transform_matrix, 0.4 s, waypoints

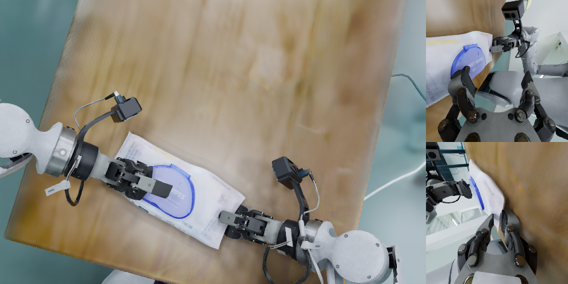R 227 21 17, 9 88 -47, -5 -47 -88, 16. L 249 137 100, -12 -91 -39, -5 -39 92, 100. Camera 216 41 936, 15 3 -99, 20 -98 0
right matrix: 0.994 -0.051 0.093 0.227 -0.106 -0.468 0.878 0.021 -0.001 -0.882 -0.470 0.017; gripper: 0.016
left matrix: 0.991 -0.045 -0.122 0.249 -0.130 -0.390 -0.912 0.137 -0.006 0.920 -0.392 0.100; gripper: 0.100

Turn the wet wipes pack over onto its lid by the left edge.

right matrix: 0.994 -0.052 0.091 0.227 -0.105 -0.468 0.878 0.021 -0.003 -0.882 -0.471 0.017; gripper: 0.000
left matrix: 0.990 -0.057 -0.129 0.256 -0.141 -0.384 -0.912 0.143 0.003 0.922 -0.388 0.106
